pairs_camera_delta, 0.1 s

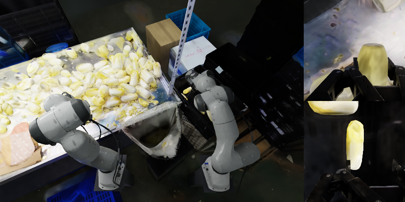R 387 -154 1594, -20 16 97, -51 -86 4, 72. L -507 153 1278, 3 50 87, -100 -4 6, 47. Camera 1228, -3 -50 -87

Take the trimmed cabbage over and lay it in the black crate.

R: position x=-9 y=+8 z=-34 rotation rx=+0.2 ry=+0.0 rz=+0.0 grip=-1 | L: position x=+4 y=-13 z=-19 rotation rx=-0.2 ry=-0.1 rz=+0.1 grip=-40
